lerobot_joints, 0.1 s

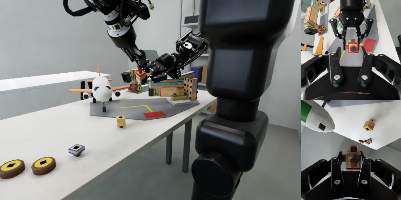R joints 66 -19 -9 90 42 6 6, 343 88 178, 26 88 -40, -90 7 -43, 43. L joints -111 60 49 -113 126 14 -12, 314 134 248, 27 -71 -65, -90 6 -44, 48. Camera -131 587 296, 62 -73 -29, -77 -64 0
{"right_j1.pos": 66.3, "right_j2.pos": -18.8, "right_j3.pos": -9.3, "right_j4.pos": 89.9, "right_j5.pos": 42.3, "right_j6.pos": 6.0, "right_j7.pos": 5.6, "right_grip.pos": 49, "left_j1.pos": -111.2, "left_j2.pos": 59.5, "left_j3.pos": 49.1, "left_j4.pos": -113.3, "left_j5.pos": 126.2, "left_j6.pos": 14.1, "left_j7.pos": -12.5, "left_grip.pos": 54}

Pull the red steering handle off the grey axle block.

{"right_j1.pos": 66.3, "right_j2.pos": -18.8, "right_j3.pos": -9.3, "right_j4.pos": 89.9, "right_j5.pos": 42.4, "right_j6.pos": 6.0, "right_j7.pos": 5.6, "right_grip.pos": 0, "left_j1.pos": -110.0, "left_j2.pos": 58.6, "left_j3.pos": 49.3, "left_j4.pos": -113.7, "left_j5.pos": 127.4, "left_j6.pos": 13.7, "left_j7.pos": -10.3, "left_grip.pos": 53}
